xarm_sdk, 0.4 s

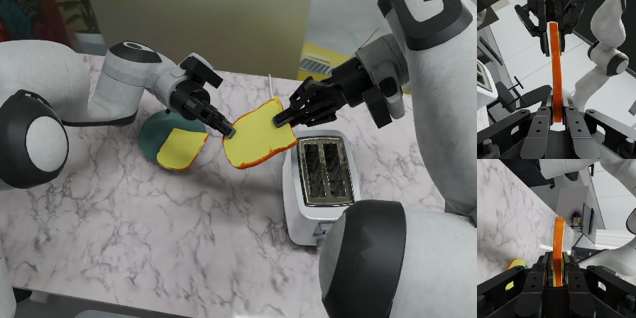R 495 -102 337, -38 79 -48, -19 44 88, 16. L 492 2 285, -64 -73 23, -25 48 84, 10. Camera 67 -81 931, 49 7 -87, 15 -99 0
right.set_servo_cartesian([495.4, -102.4, 337.3, 118.5, -1.0, -154.7])
right.set_gripper_position(155)
left.set_servo_cartesian([491.9, 2.4, 284.8, 74.7, -29.1, -33.5])
left.set_gripper_position(104)

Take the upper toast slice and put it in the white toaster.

right.set_servo_cartesian([495.3, -101.5, 338.3, 118.3, -0.3, -154.6])
right.set_gripper_position(0)
left.set_servo_cartesian([492.1, 2.4, 283.9, 74.9, -29.0, -33.6])
left.set_gripper_position(1)
